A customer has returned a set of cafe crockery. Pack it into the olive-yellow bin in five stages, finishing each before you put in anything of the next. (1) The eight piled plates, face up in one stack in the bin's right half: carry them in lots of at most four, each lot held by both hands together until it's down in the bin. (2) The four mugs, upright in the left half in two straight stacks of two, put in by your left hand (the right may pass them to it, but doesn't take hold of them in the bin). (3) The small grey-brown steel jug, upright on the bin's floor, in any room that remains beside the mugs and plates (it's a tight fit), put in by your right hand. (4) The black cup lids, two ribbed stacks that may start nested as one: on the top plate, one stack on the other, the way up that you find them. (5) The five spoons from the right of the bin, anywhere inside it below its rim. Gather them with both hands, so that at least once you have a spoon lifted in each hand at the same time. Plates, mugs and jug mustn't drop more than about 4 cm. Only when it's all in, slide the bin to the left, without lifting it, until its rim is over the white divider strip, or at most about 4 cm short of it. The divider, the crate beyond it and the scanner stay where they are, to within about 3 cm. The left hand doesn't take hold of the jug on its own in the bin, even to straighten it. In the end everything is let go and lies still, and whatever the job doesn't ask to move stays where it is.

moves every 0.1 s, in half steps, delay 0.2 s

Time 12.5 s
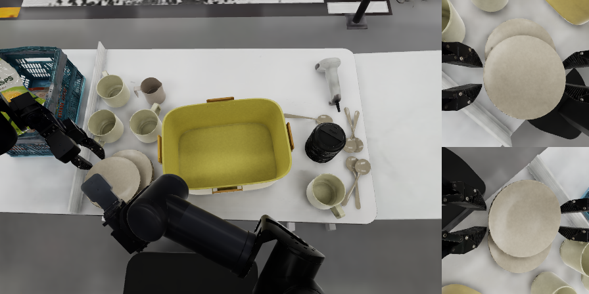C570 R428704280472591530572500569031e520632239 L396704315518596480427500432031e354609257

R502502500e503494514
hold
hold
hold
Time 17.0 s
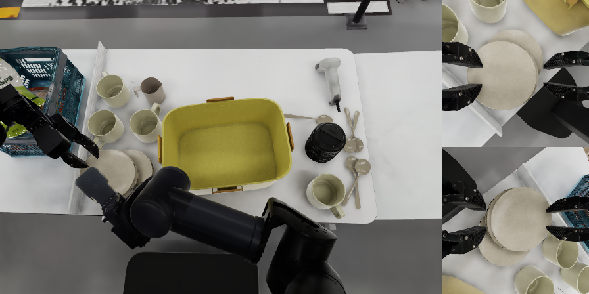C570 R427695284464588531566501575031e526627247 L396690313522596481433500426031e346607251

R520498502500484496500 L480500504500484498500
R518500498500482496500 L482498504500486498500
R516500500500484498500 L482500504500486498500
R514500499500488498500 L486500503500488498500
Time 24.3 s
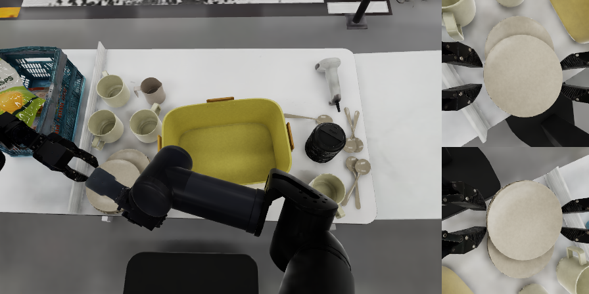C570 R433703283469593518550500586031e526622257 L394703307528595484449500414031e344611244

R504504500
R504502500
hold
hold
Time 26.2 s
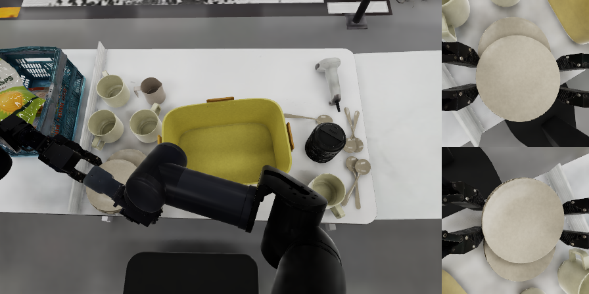C570 R432704284472595516550500586030e522621258 L397703306526595485449500414031e345612243

R479466512503502506500 L519480490
R485472510503502506500 L521484488497502494500
R485480510503502506500e501492512 L521490488497502494500
R483484512e499490512 L519496488497504494500
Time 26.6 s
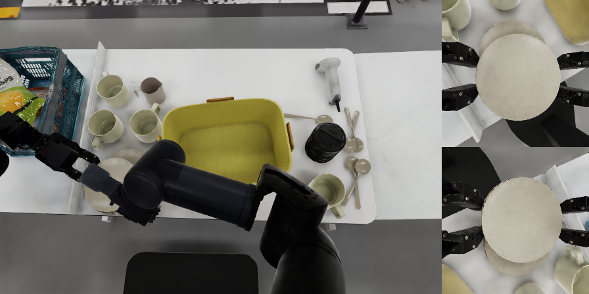C570 R431701284472594517551500586030e522621259 L397700306526596485449500414031e344611242

R481486514 L519498490498502496500
R481486514 L517496492
R481486514 L519496492497502494500
R481486514 L519496490497504494500
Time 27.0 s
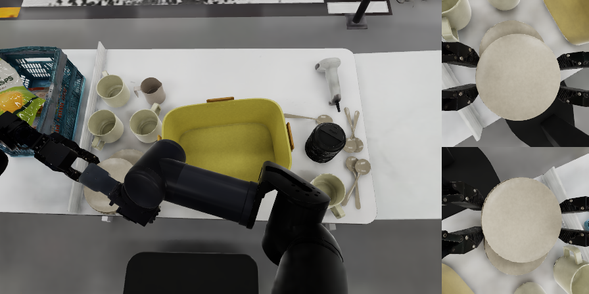C570 R431700284471594517551500586030e523620259 L397700306526595485449500414031e344611242

R483486514 L519496490498504496500
R483486514 L519496490
R483486512 L521498490
R483486512 L521498490
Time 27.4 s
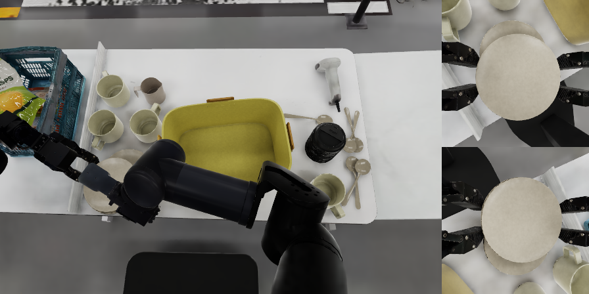C570 R431700284471594517551500586030e523620260 L397700306526595485449500414031e343611242

R483486512 L519498490
R483486512 L519498490
R486476516502496504500 L519486486499496494500
R488464519502490504500 L518476484499492494500
R489438529503478506500 L516450480497482494500
R494420535503470506500 L516430478497472494500
R495404549504466504500 L520412484499468494500
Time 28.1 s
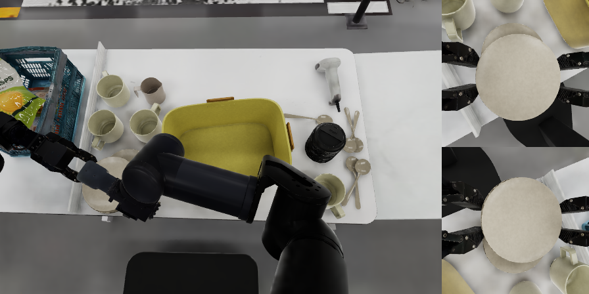C570 R432696285470594513543501590030e523615265 L396695304527595486457499410031e340609239

R493398551504462504500e507396584 L523404486499468494500
R494392555506462503500e509380582 L525402489501470492500
R496392559506464503500 L529402491501470492500
R511416549504472504500 L548424495499478494500
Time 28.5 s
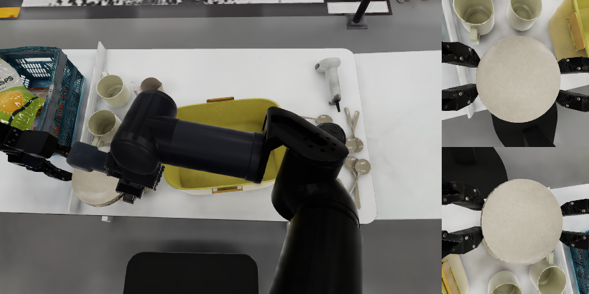C570 R435679293468595504518502598030e527599277 L395678303530595495483500401031e335605234

R528440539505480506500 L564446499501488494500
R524462520502484504500 L556464500501494494500
R528476515502490504500 L563478503501498494500
R540486516502494504500 L575490508500498496500
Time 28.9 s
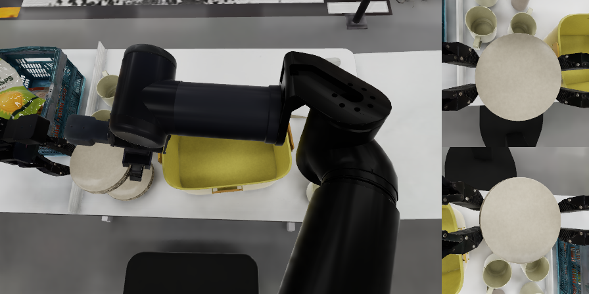C570 R442667302468595500503501600030e534583283 L402667304532595499498500400031e337606235

R552490513500494504500 L585492507
R525490507500494504500 L561492502
R525490507500494504500 L561494502500502498500
R538488512501494506500 L571496504
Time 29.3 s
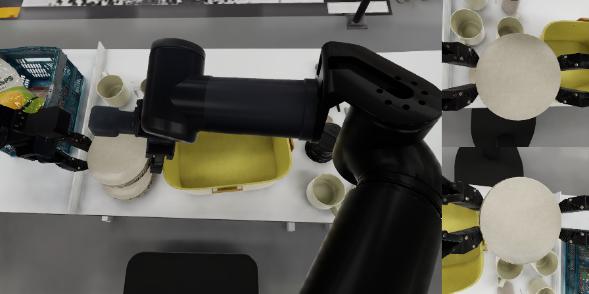C570 R454667305469595500501501600030e543577280 L414666306533595500500500400031e344611242

R552490513500494504500 L585494507500502496500
R527490507502494504500 L561494504
R527492507501494506500 L561494504500502496500e530500537
R538490512501494506500 L569494505e541500544
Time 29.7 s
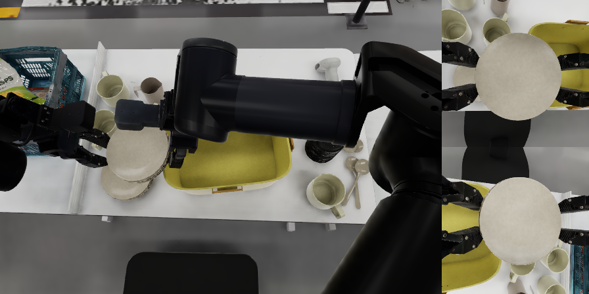C570 R465667308469595499499500600030e551573276 L425666308533595501502500400031e352613250

R552492513500494504500 L579490508500502498500
R529492509502494504500 L559494504
R529492507 L559494504500500498500
R539490512500494504500 L569494507
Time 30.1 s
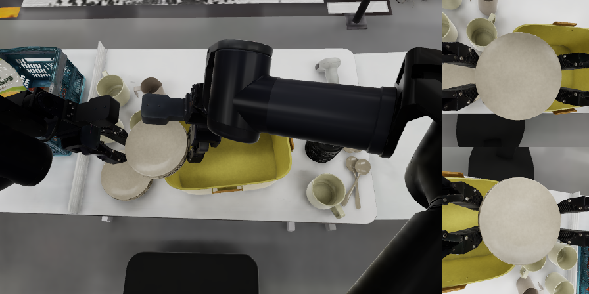C570 R476667311468595499497500600030e559570270 L437666310533594501503500400031e360614257

R554494514500494504500 L581492509
R531494511500494504500 L557492506502502498500
R531494509 L557492506502500498500
R542492514500494502500 L569494509
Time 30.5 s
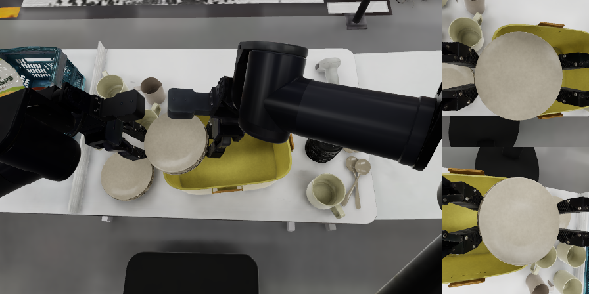C570 R487666313467595498495500600030e564569265 L448666312533594502505500400031e370614263

R556494514 L579492510500500498500
R531494511500496504500e516506478 L555492506
R527494511500494504500e514508480 L553492506
R527494511500494504500 L555494506500500498500
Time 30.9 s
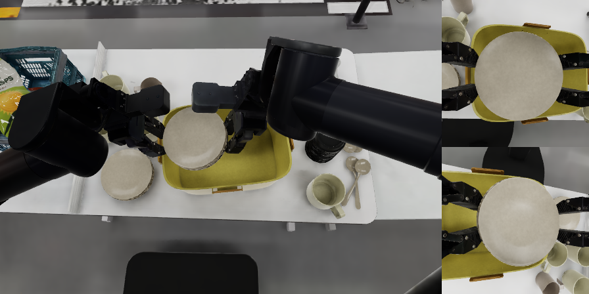C570 R499666316468595497493501600031e568568260 L460665315533594502506500400031e381614267

R529494511 L555492506
R519494508 L545492503502500498500
R513494505 L538492502
R500494502 L528492499
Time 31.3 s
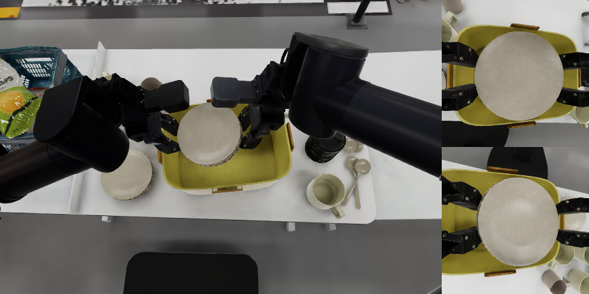C570 R507666319467594497492501600031e570568257 L468666316532595503508500400031e388614269

R496494502 L524492497
R496494502502494502500 L524492497
R498494502502494502500 L526490497
R496494502 L526490499
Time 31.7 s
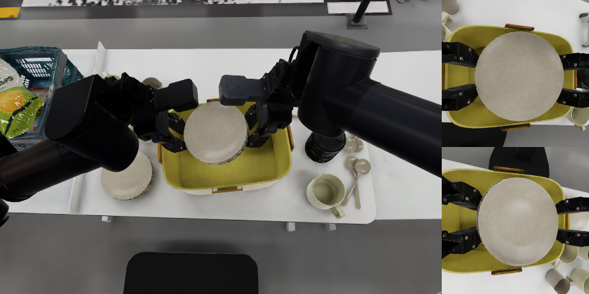C570 R510666319468595497492500600030e571568256 L471666317532595503508501400031e392613269

R496494502 L526490499500500496500
R496494500 L526492497
R492494499 L522492496
R486494498 L515492494
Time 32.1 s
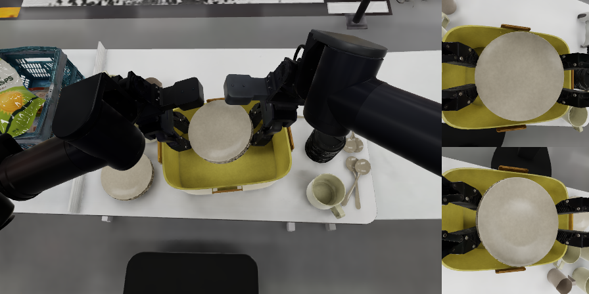C570 R512666320468595497491500600031e571568256 L474666318533594504509501400031e394613270

R484494498 L512490495
R482494498 L512490495
R480494498 L512492495
R480494498 L512492495
R482494498 L512490495
R482494498 L512490495
R482494498 L512492495
R482494498 L512492497
R482494498 L512490495
R482494498 L512490495
R482494498 L512492497
R484508498498496504500 L514506497
R484524498498496504500 L516520496
R487548493 L519542492
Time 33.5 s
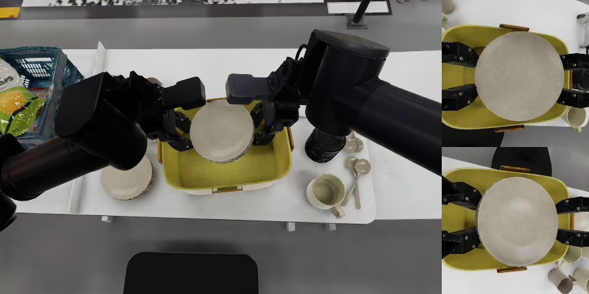C570 R512667321468595497491500600030e571569256 L474666318533594504510501400031e395614268

R487564493 L521558492
R487556491 L521550488
R487554493498496504500 L519550488
R488562497501496506500 L521556494499504494500
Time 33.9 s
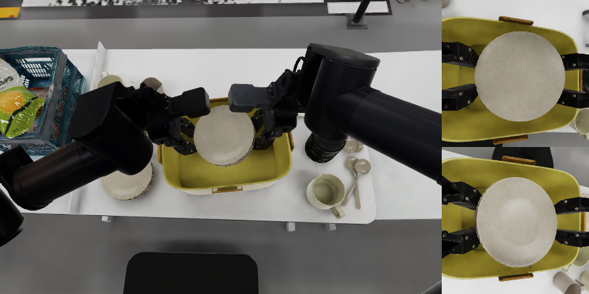C570 R513678320467595497491500600030e569573258 L475678318532595504510501400031e397618264

R487564493 L523556487497504494500
R487564493 L523556487
R487562495 L525556491e511504493
R485556494 L523550489497502494500e508500499
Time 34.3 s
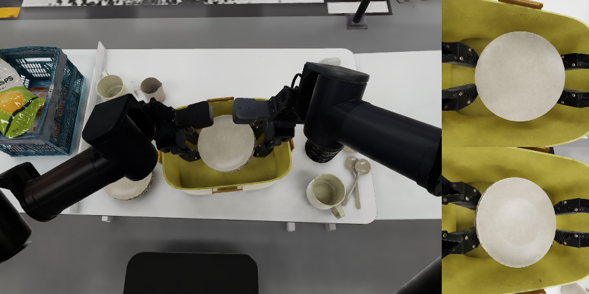C570 R514693320466594497491500600030e565579261 L477692318533594504509501400031e399621260

R481544496500496500500 L519536494
R482534498500496498500e483528506 L522528496
R479528496500498498500e484526504 L521522492
R476516499 L519510494
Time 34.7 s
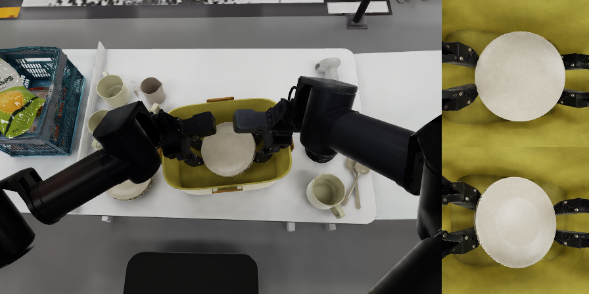C570 R515702320469595497490500600030e562584262 L477702317534594504509501400031e400622259

R474512501500496498500 L520506496e501492510
R476510501502496496500 L524504497e500490514
R472508499502496498500 L520502498
R472508497500496500500 L522502496502504496500
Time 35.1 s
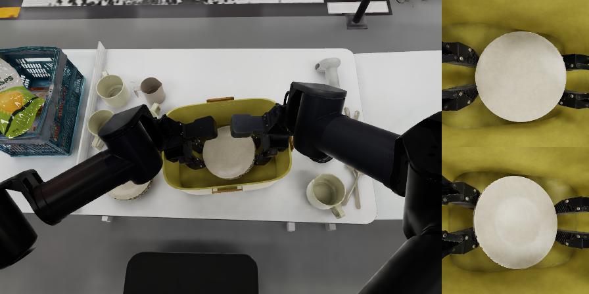C570 R515705320473596497491500600030e560587263 L477705317533594503510500400031e401622259

R472506497 L521498494500504496500
R475502497 L525492493499504494500
R476498499 L525486493499504494500
R474496499 L526486495499504494500e499494508
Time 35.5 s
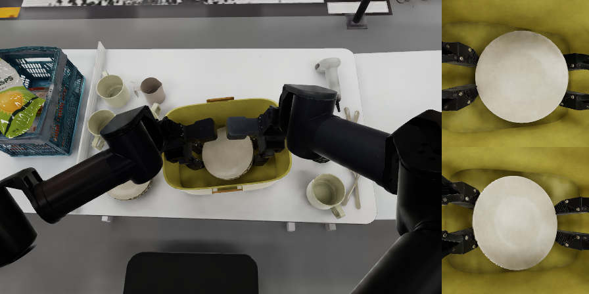C570 R514707320474597497491500600030e559587264 L477708317533594504509500400031e401621260

R472496499 L526486495499504494500
R470494499 L522486496501504494500
R470494499 L521486494501502494500
R472494499 L523486493499502494500
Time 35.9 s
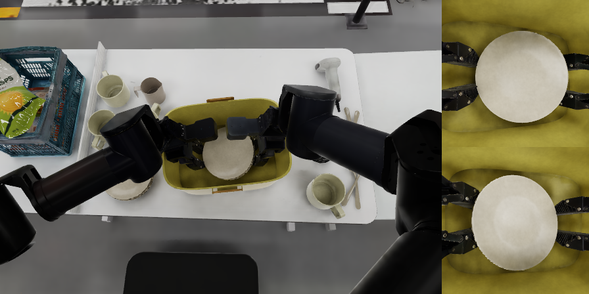C570 R514707320475597497491500600031e559587264 L477707318533594504509501400031e401621261

R474494499 L525486493499502494500
R474494499 L523488493499504494500
R474494499 L523488493499504494500
R474494499 L526488495499504494500
R474494499 L526486495499504494500
R474494499 L523486493
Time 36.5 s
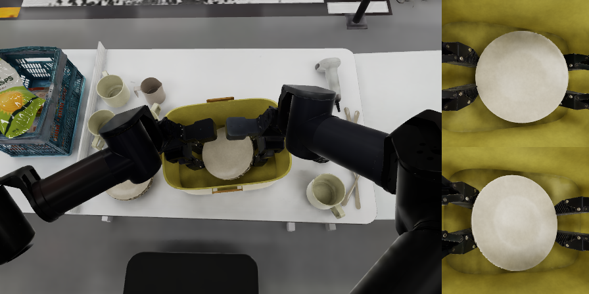C570 R514707319475597497491500600030e559587264 L477708317533594504509501400031e400621260

R474494499 L524486495
R476498501 L524488495
R476500501 L524488495
R480502500500498502500 L521492494
R482504500 L519494494
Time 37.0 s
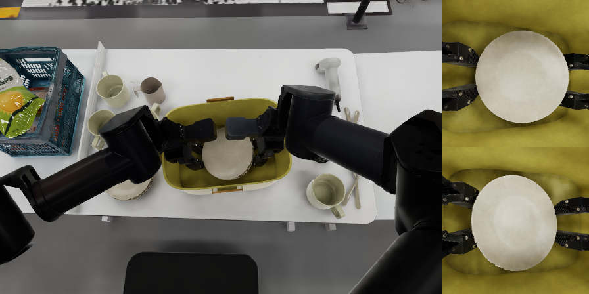C570 R514708319475597497491500600030e559588264 L477708317533594504509501400031e400621261

R488502501502496500500 L515494494500502498500e499492512
R494500503502498498500 L511494493e500488514
R498498504502498498500 L506494497500502500500
R503498506502498496500 L504496498498500502500
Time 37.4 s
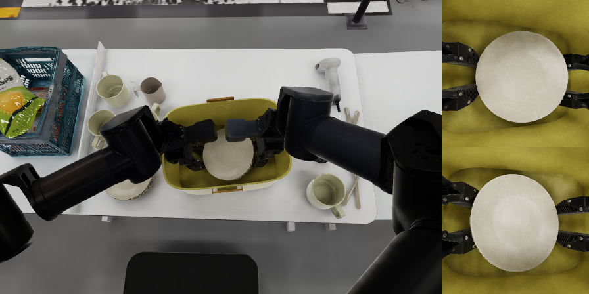C570 R515709319477597497491500600030e558588265 L477708317533594504509501400031e400620261

R509498507501500494500 L502498496
R509498505501500494500 L498498496498500502500
R509496505 L494500497498500504500
R511496505500498496500 L492500497
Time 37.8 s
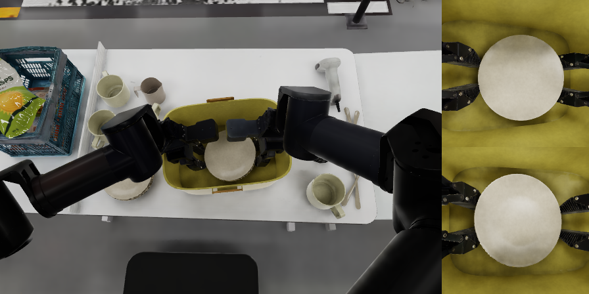C570 R517709320481598498491500600030e558587265 L477708317532595503509500400031e400619263

R513482505 L494486497e488488515
R513470505502500496500 L492472497498500502500e482484520
R511448505502500500500 L492448505
R504432502500500504500 L496434500
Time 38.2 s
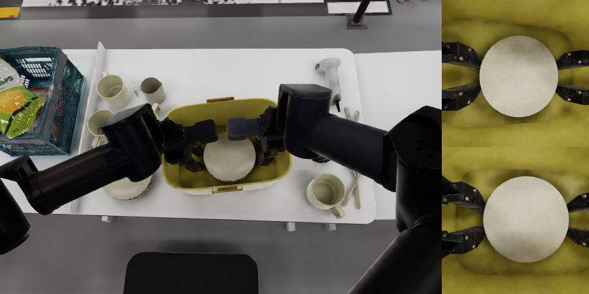C570 R520706320483599498491500600030e560585264 L475705316530595503509500400031e398618265

R501406506499500512500 L502408500502500496500
R493384509500500518500 L506388499
R491374513502500520500 L506378501501502494500
R485374508500500522500e537468454 L502378504501502494500
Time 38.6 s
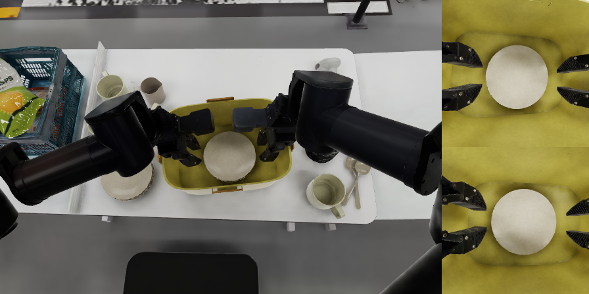C570 R521689320476597496491502600030e567578259 L475688316530595502510500400031e393613269

R456406501502504516500e523484469 L466410502502504496500
R425438494503508510500 L438438499502508496500
R389468476501506506500 L399474495500508500500
R377484477502508504500 L388488492502510498500
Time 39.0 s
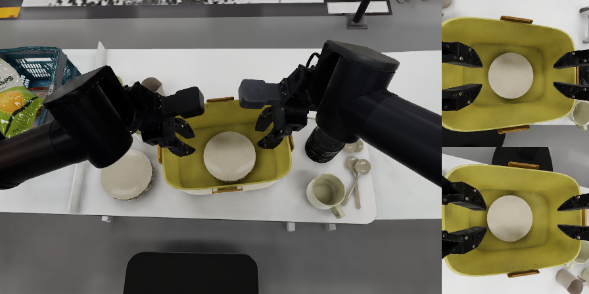C570 R512670319465594497495501600030e571573254 L468669316533594502506499400031e383607273

R366490470500508502500 L380496489500512500500
R370492470500508502500 L380498487498512500500e384462466
R368490470500506502500 L380496489500512500500e389458458
R372492471500508502500e439550551 L379496493502512500500
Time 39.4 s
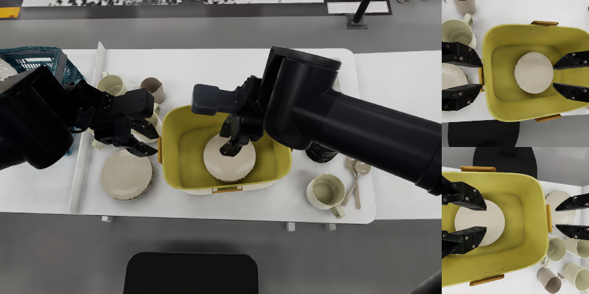C570 R487668314464593501503500600030e565576261 L444668314534594498498499400031e360602267

R370490472500508502500e427562548 L380498489500512500500
R368490468498510504500 L378500487498510500500
R368490470500512504500 L382500491498512500500
R374494469500516502500 L385502492500514500500
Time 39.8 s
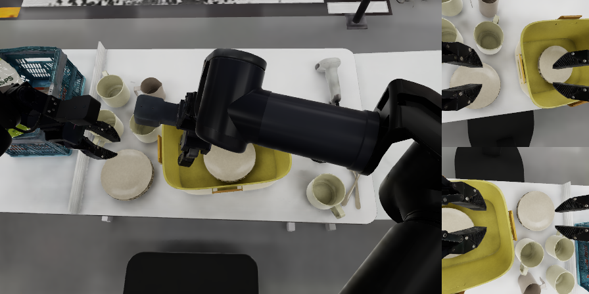C570 R462667307464593504511501599030e551587270 L419667312534594496488501401031e341594257

R392510451498532502509 L411518499500532500509
R409524437496548504509 L438534507498548502509
R435558435494556505520e423624422 L472560517498548504520
R447580439496564502516e446610411 L495578525500546504515
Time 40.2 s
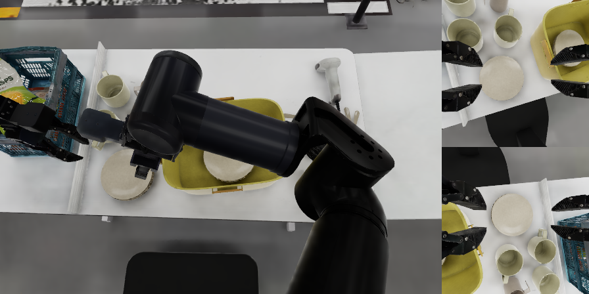C570 R442669300465593511529499596036e533605271 L401670312532594488464501407037e334590252

R466610445494562501519e467590413 L514594523500540504519
R485630453490552497513e482566426 L517602526501528506513
R493614456487530493509 L516594520501524506509
R490584479493524495500 L508584517500524504500e574540536
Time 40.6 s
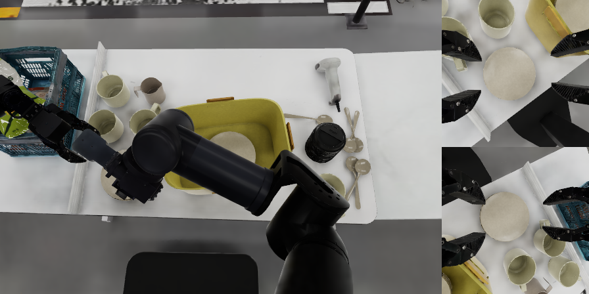C570 R435689292472593522564501577059e524621258 L405691318524595481436501424060e347597261

R488560481494518497500 L501562514500516502500e559530526
R494544483494512497500 L501544506498508500500
R495520494498506498500 L496522502
R498508496 L498506502
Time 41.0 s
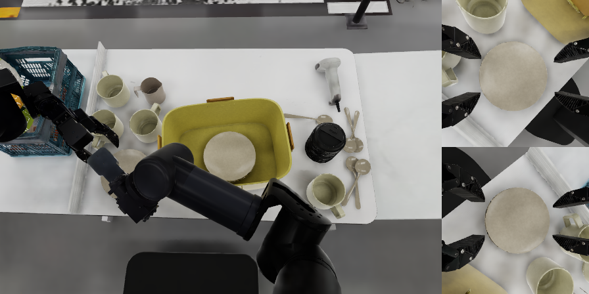C570 R434700290477595522572502569062e521625252 L406702320521596479427500431062e357602267

hold
hold
hold
R498510502 L498506502507500507500
